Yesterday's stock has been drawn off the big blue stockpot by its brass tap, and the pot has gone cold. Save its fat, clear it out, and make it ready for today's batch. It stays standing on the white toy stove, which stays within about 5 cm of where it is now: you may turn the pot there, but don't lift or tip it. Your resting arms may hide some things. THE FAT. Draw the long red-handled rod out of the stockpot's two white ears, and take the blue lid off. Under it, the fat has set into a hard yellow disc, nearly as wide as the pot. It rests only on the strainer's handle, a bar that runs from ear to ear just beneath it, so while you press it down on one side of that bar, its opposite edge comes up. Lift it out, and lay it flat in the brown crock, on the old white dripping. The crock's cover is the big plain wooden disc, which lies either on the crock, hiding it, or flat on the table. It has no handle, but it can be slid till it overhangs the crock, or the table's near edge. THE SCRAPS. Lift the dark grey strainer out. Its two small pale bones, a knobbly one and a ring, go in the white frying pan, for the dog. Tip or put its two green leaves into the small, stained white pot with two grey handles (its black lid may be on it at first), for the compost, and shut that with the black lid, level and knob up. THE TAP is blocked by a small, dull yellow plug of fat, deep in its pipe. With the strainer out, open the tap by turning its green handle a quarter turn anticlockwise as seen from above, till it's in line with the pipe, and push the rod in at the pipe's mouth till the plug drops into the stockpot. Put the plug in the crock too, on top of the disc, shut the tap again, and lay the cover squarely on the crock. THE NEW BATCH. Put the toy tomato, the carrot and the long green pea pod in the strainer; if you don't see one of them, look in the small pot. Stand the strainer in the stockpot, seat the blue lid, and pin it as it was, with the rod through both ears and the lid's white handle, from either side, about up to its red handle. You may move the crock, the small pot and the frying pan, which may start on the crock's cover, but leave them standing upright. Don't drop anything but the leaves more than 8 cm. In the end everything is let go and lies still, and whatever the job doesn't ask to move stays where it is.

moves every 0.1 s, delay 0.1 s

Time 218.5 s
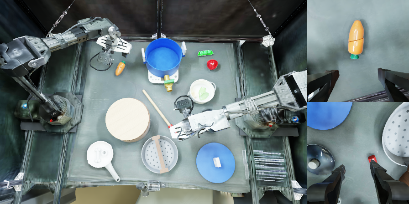C573 R533707276508600501402508480045 L456709370503600502594498465058

R519494519499500504500 L496519499
R523494523499501505500 L496521498
R513494515499501505500 L496515498
R514495515500501504500 L496509498
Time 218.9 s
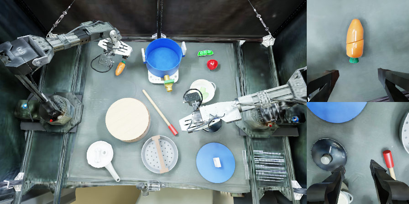C573 R542706283508600501402508480045 L456715371503600502593498463058

R518496518500500504500 L496505498
R523496524500501504500 L496504498
R513496517500501504500 L496503498
R511498515500501504500 L495503498
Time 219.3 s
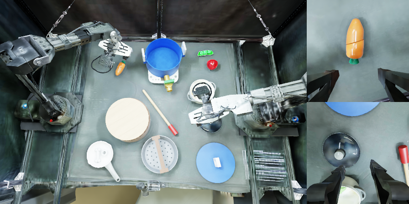C573 R551707290507600500402507480045 L457716371503600502593498463058

R511500514500500504500 L495503498
R511500515500501504500 L495503498
R508500513500501504500 L496503497
R505499510500501503500 L496503497
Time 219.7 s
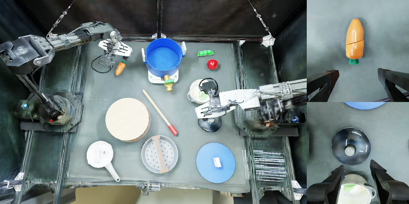C573 R558708295507600500402507480045 L456716371503600502593498463058

R500498506500501503500 L496503498
R496501503500501503500 L496502498
R494504501500501503500 L496503498
R493505500500501503500 L496502498
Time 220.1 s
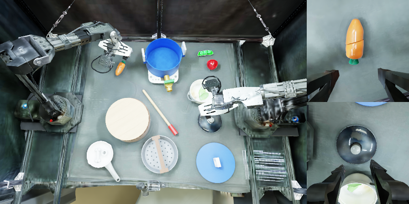C573 R560709297507600500402506480045 L456716371503600502593498463058

R493506500500501503500 L496502498
R493506501500500503500 L497502498
R493507501 L498501498
R492504501
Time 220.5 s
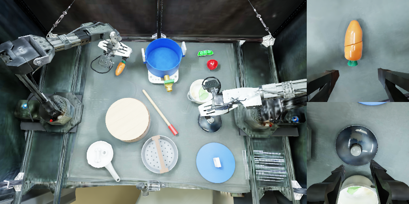C573 R561711297506600500402506480045 L456716370502600502593498463058

R492501500
R492499500
R493498500
R493498500
R492498500
R492498500
R492498500
R492498500
R492498500
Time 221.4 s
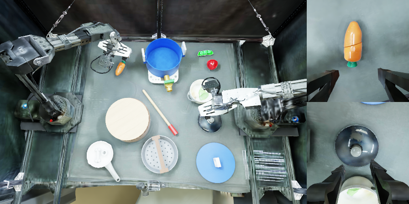C573 R561712297506600500402506480045 L455717370502600501593499463058

R493498500
R494498500
R495498500
R496498500
